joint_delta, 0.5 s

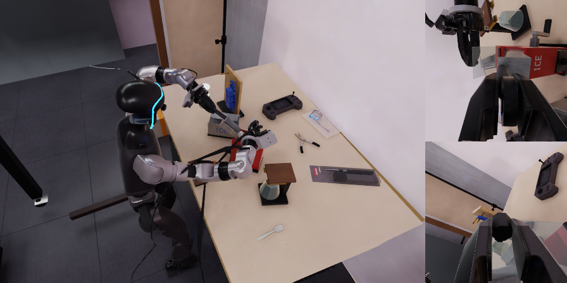R joints -74 -16 -47 27 62 87 -5, 422 -68 256, 64 77 -3, 37 -34 -87, 18. L joints -88 86 -54 -18 -24 -13 -40, 291 44 276, 42 -78 -47, -35 34 -87, 15. Camera 29 -636 965, 23 60 -77, 93 -36 0

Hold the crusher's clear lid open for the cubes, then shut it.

R500500500500500500500495 L498498503514498502481485
